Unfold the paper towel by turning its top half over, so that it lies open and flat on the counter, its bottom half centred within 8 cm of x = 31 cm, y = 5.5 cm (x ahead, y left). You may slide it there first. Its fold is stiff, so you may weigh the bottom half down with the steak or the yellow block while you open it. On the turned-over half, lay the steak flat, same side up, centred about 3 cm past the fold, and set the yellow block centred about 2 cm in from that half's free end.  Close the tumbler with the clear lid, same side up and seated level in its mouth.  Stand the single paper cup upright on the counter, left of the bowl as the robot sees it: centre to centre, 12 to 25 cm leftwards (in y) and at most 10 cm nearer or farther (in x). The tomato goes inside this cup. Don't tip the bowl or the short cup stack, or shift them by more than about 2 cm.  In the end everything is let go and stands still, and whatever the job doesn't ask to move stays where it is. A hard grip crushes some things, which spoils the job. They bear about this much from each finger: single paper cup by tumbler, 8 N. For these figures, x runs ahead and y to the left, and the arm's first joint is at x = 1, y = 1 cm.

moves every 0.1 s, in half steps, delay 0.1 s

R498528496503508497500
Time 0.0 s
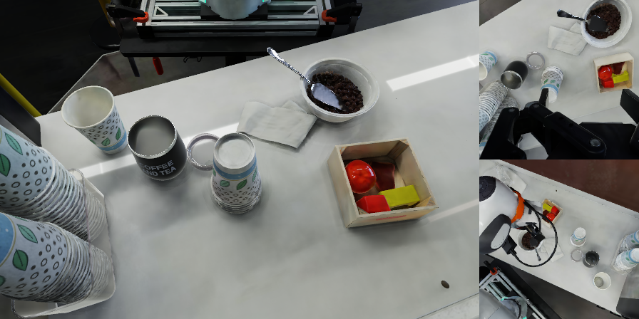C562 R525538345490597480599508486083e500480474

R497554492505516494500
R494582486508524491500
R494596480510528490500
R492602479510532490500
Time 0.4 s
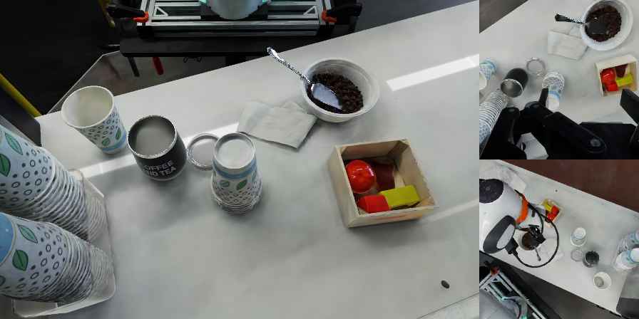C562 R525545345490598484598506480083e501478472

R495580482508526491500
R495578482505526491460
R497580480507528490460
R497590480507530490460
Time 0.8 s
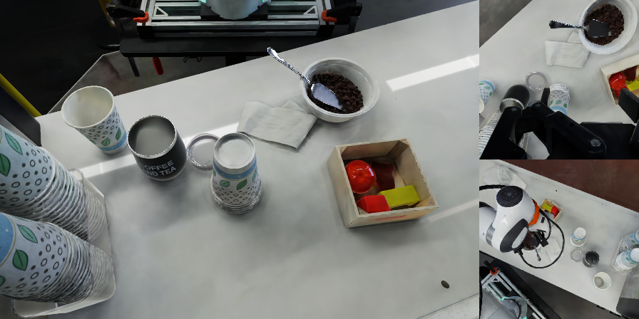C562 R523559342493599491594503467071e503475464

R497576483505526491464
R497578483507526493474
R497582483507528490483
R495590482508530488492
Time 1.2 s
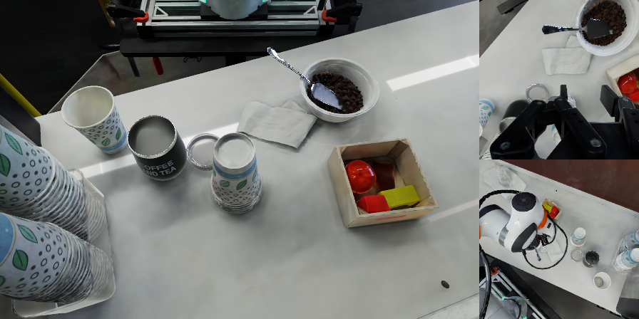C562 R523570341496600496590502457038e504472458

R495576485505526491500
R495578482508526491500
R498582482508528491500
R497592480510530490500
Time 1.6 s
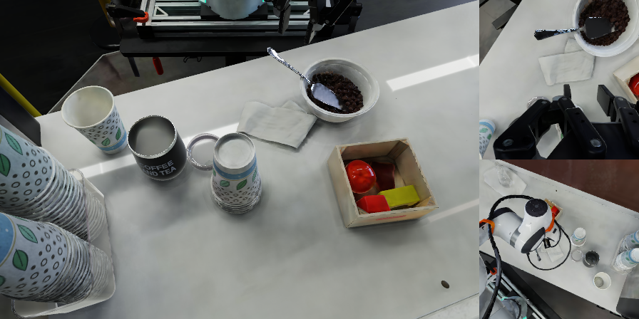C562 R522582339500600500584500446035e504470448

R497578483507526493500
R497580483508526491500
R498584482508528491500
R498590479510532490500
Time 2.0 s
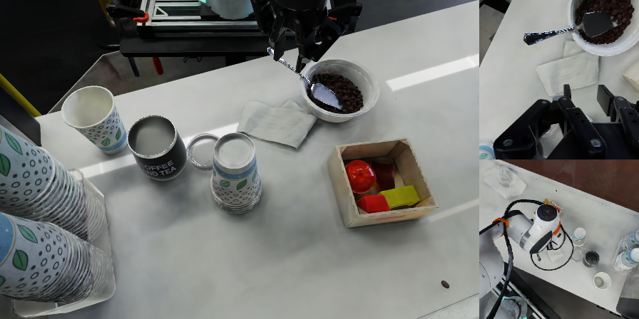C562 R521594337504600505577500436035e504468436

R498576482507526493500
R498578482508526491500
R499572480505524491500
R501566479505524491500
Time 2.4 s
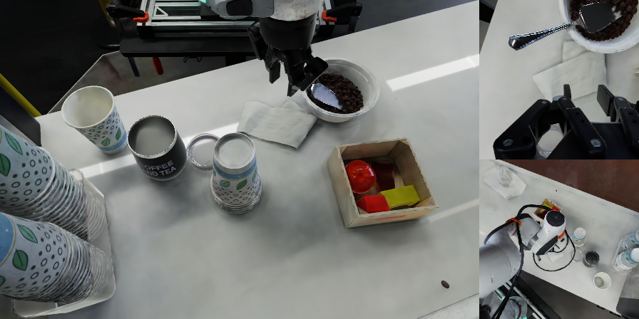C562 R520607336509599509567500426035e502469423

R501560479505520491500
R502546480504518493500
R501536482503512494500
R502530483500510497500
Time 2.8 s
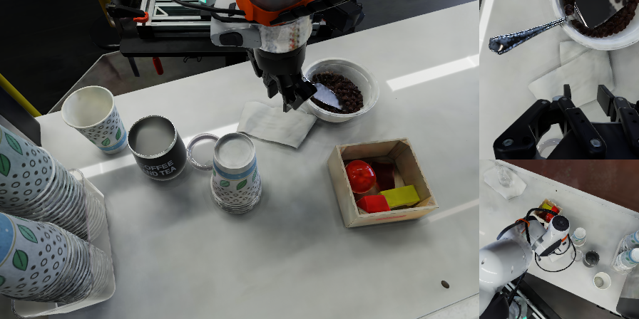C562 R520615335512599510562501422035e501470414

R501524484500508497500
R501520487499506499500
R500518489
R500518489
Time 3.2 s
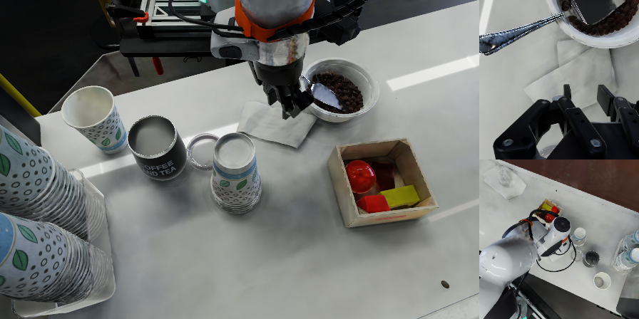C562 R520619334513599511561500421035e500471409

R498518490
R498516490
R498510490
R498504490
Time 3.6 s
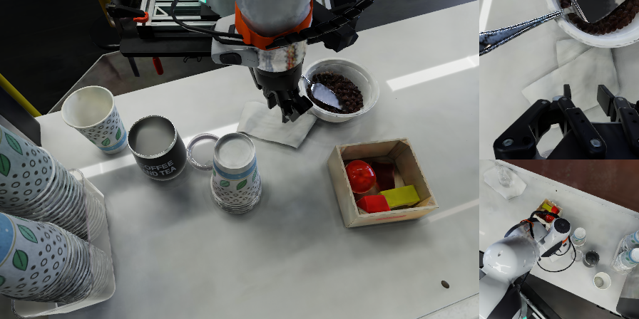C562 R520622334513599511561500421035e500472407

R498500490
R498498490
R497498492
R497500494
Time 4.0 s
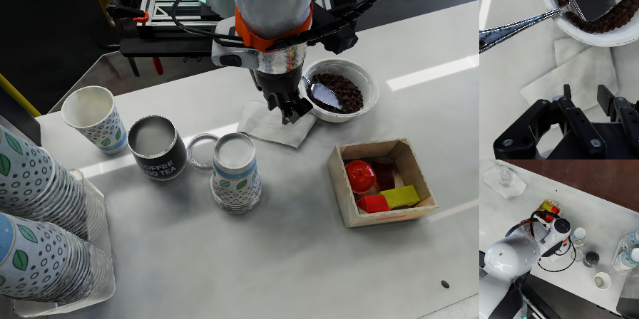C562 R520622333513599510560500420035e500472406

hold
hold
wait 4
R499516501
R499532501
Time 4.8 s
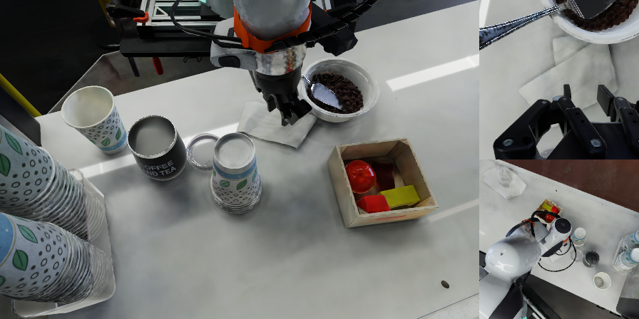C562 R520622333514599510559500420035e499473405

R499532501
R499538504
R499536504
R499532501
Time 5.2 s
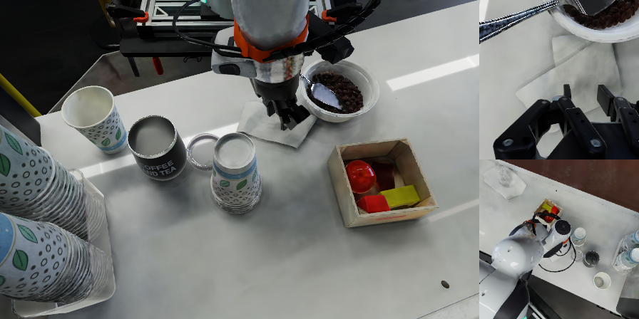C562 R520626333514599509559499419035e499474402

R499524501
R500520500
R499518499
R499514499
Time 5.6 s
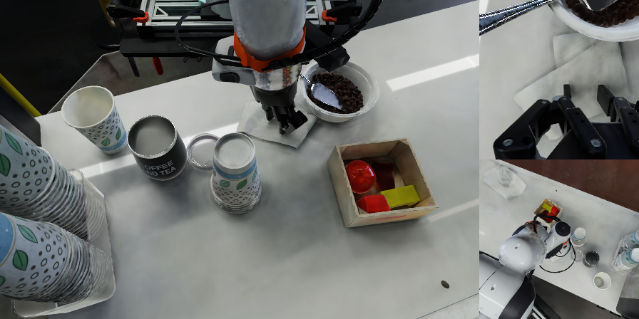C562 R520631333514599510559500419035e498475398

R500516500
R500520500
R500522500
R500522500
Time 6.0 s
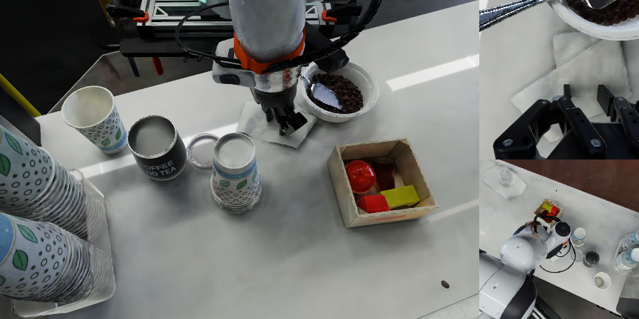C562 R520631333514599509559499419035e498476397

R500522500
R500522500
R500522500
R500522500
R500522500
R500522500
R500522500
R480522509
R459520517503498500500
R434520526
R415518535503494500500
R408518545503492500500
R411516551503492500500
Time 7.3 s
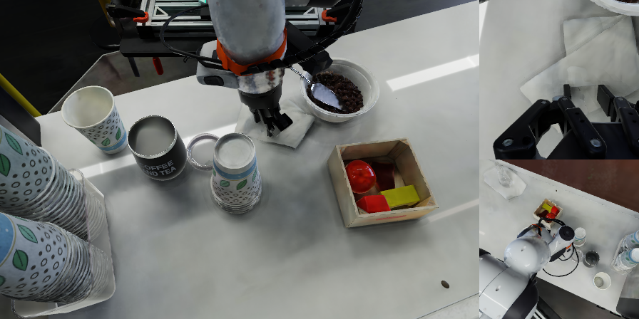C562 R511632333514599509560499420035e496476398

R407516561503492500500
R406516568504492501500
R427516563504494501500
R435514563506494500500
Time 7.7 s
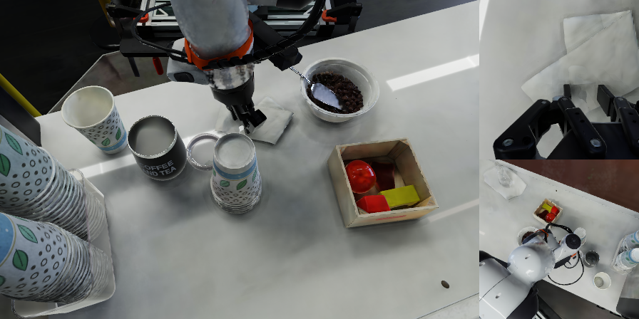C562 R501632335513599509561499421035e493475399

R442514561504492498500
R444514560504492498500
R452512557504494498500
R458510554506494500500
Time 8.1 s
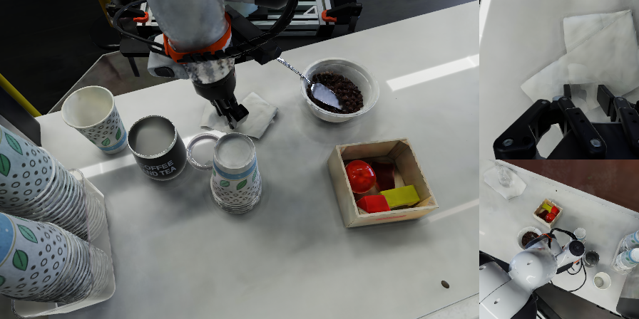C562 R494632338513599509562499422035e492474401

R465510552506494500500
R469510550506494500500
R469510550504494498500
R469510550504494498500
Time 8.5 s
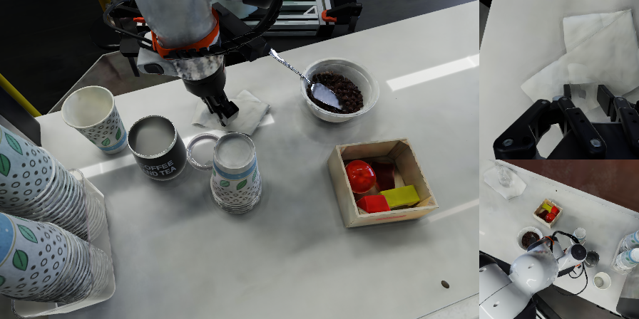C562 R490632339513599509562499422035e491474402

R467508549504494498500
R472508548506494500500
R477508545506494500500
R486508541506494500500
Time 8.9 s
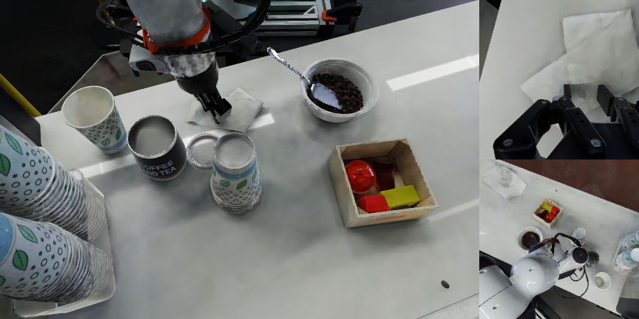C562 R487632341513599509563499422035e491474402

R488508541506494500500
R490508540504494498500
R500500500500500500500
hold
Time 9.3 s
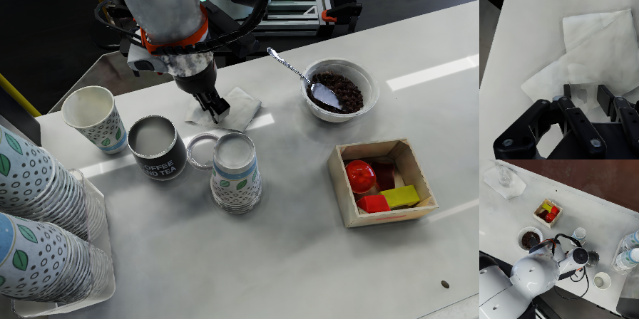C562 R487632341513599509563499422035e490474402

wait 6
R500508503
R499514501
R490516507
R482516510
R474516516
R467516521
R463516525
R460516528
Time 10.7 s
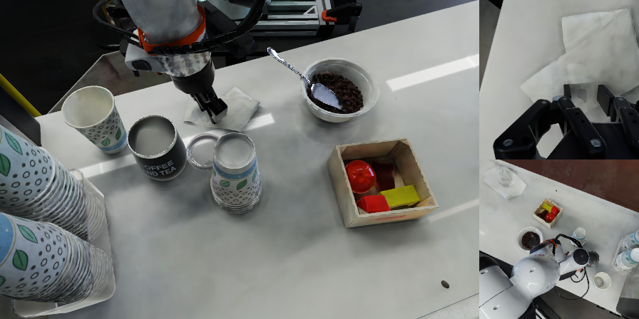C562 R485632341512599508562499422035e490474402

R460516531
R460516534
R461516535
R464516538
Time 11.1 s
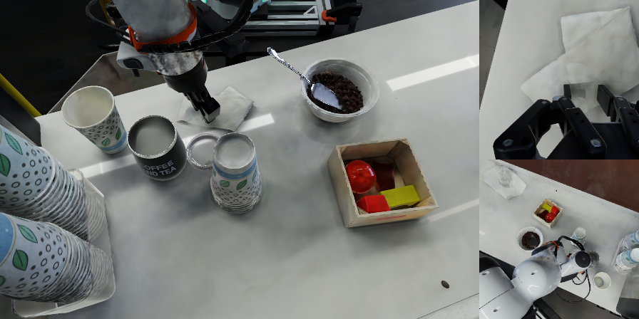C562 R482632341512599508562498421035e489474403

R469516536
R474516536
R480516536
R484516534
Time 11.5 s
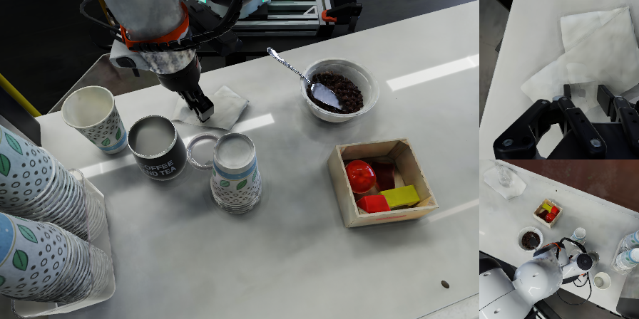C562 R479632342512599507561498421035e489474403

R487516534
R488516533
R488516533
R490516531
R490516531
R491492527
R489470523
R484448526503504494500
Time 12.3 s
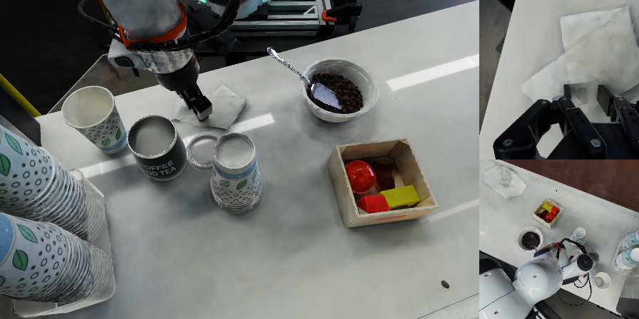C562 R479632342512599508561498421035e489473404

R477426528501510490500
R466428534497522483500
R462440541494532478500
R459456549492538473500
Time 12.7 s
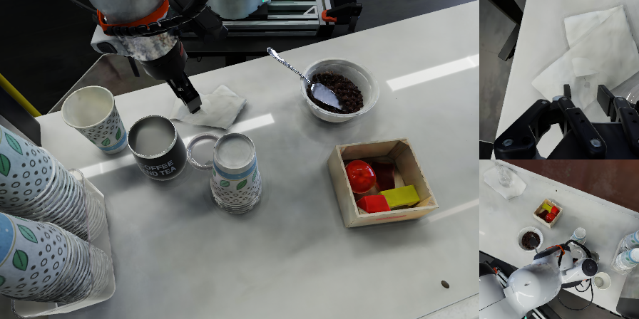C562 R475626344518598507554496416035e489472409

R461470556492540471500
R462474555493540469540
R465476552492540471540
R466474545491542469540
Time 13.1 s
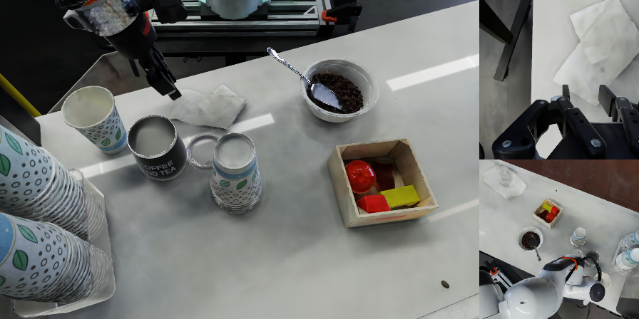C562 R465623351533594498529488405047e487471415

R469474542491542469537
R468472533489542471528
R468472525489542471519
R466472515488542469510
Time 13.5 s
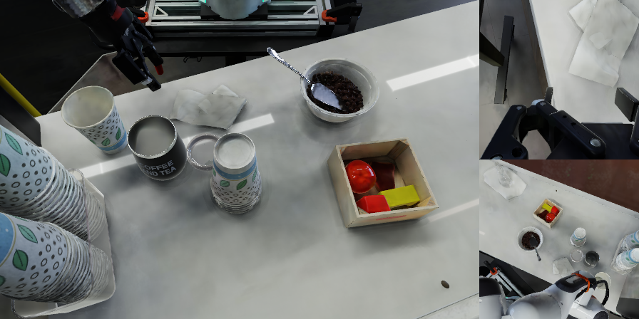C562 R459621357542590488507483402078e484470417

R466472507488542469500
R462474497488542469500
R459478491488542469500
R457482484488542469500
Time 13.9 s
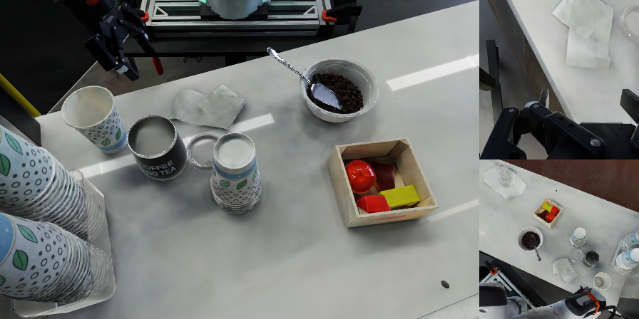C562 R453618359550583474481481404083e481471418

R456484480488544469500
R454486473491544469500
R452486469491544469500
R452484460491546469500
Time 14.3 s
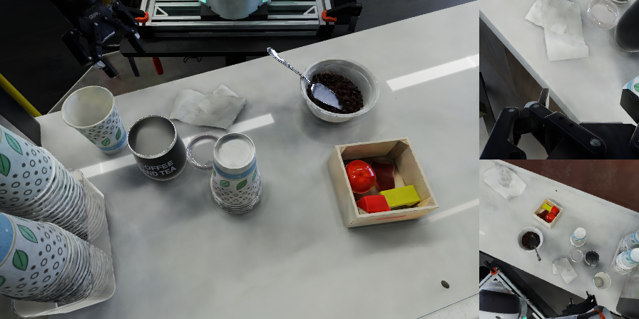C562 R446617357552574458457481412083e476472417

R452484455491546469500
R452484452492546468500
R450482451492546468500
R449482452491546466500
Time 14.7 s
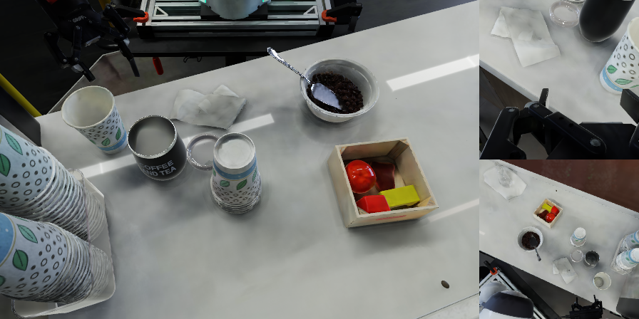C562 R439615352550566444435486425083e471475414

R448482451489546468500
R452486449491544469500
R458488452491540472500
R468490456491532478500
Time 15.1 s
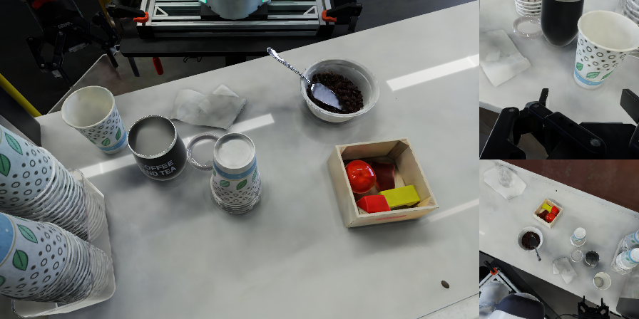C562 R432614346544557431418494443083e466477411

R482494461492522485500
R495498465494512489500
R503498467494508492500
R508500469494504495500
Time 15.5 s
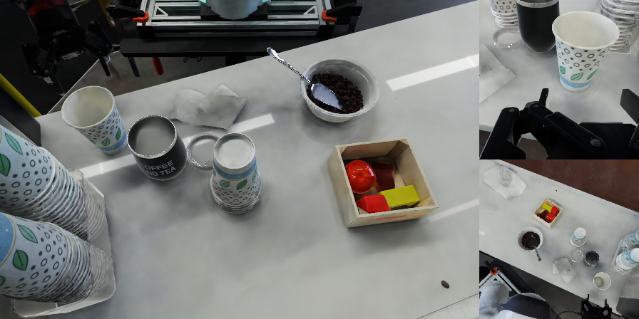C562 R429615342540553426412499452083e464479409

R506500470494504495500
R508500471496502496500
R508500471496502496500
R505498474
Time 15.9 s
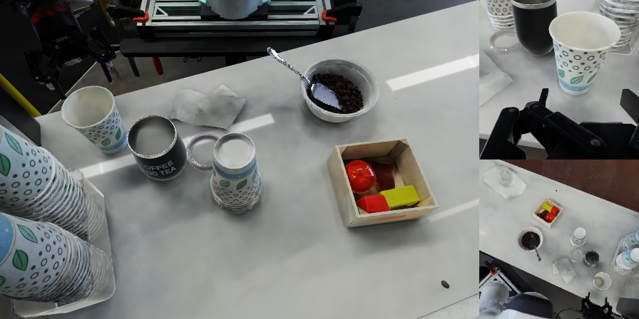C562 R430617340540552425412500453083e463480407

R504496479
R502492483
R501492484
R502490486
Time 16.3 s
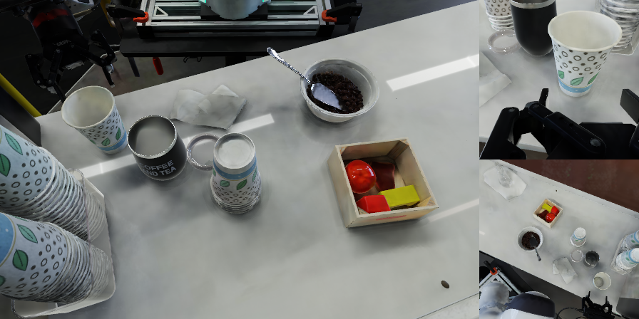C562 R430617338540552425412501453083e462480406

R504490487
R503492491
R501496496
hold
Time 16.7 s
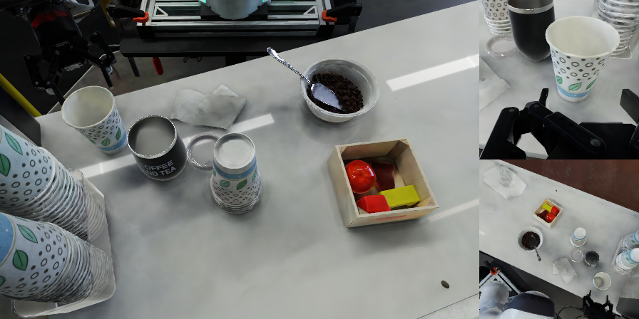C562 R430617337540551424411501454083e462480406

hold
hold
R510506487
R520514473499502501500
R529522461
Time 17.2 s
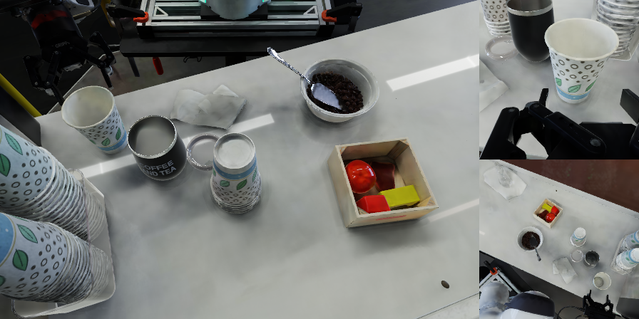C562 R431616335540549423411501455083e463481405

R531530458
R527538462503498506500
R520540467504498507500
R509532479504498507500
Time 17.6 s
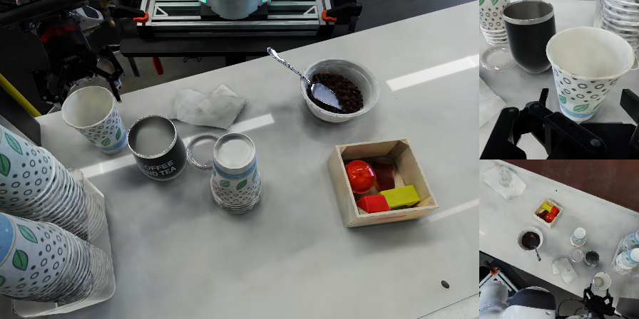C562 R436618329540548422411502455083e463482402

R505530480503498506500
R502528483502500507500
R502528483502500507500
R504526487504498507500
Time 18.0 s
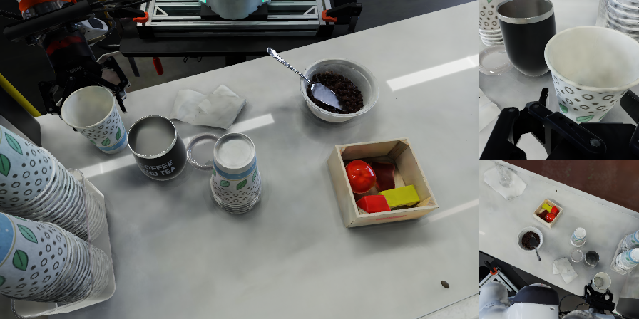C562 R438621324540548422411502455083e462484399

R505522489504498507500
R502518489504498507500
R501514490502500507500
R498508496503500506500
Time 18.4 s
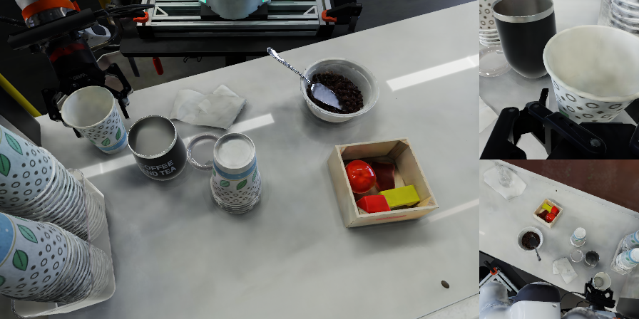C562 R439622322540548422411502455083e462484398

R497502500503500506500
R496504504503498506500
R496504504503498506500
R497504506503498506500
R497504506503498506500
R499506507503500506500
R500504506503498506500
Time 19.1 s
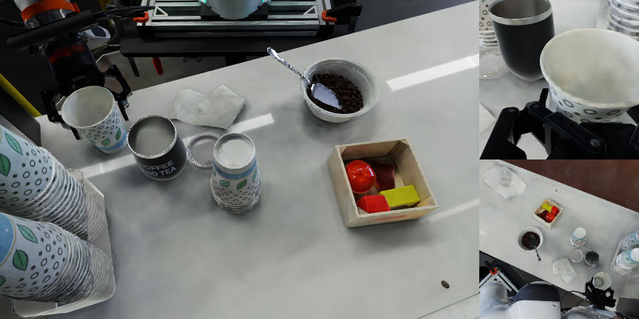C562 R439622321540549422411501455083e462485398

R502502504
hold
R503498503
R501496501
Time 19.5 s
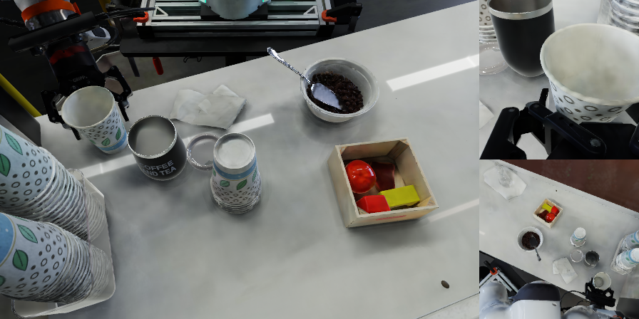C562 R439623322540550423411500454083e462485397

R501496501
R501496501
R503498503
R503498503
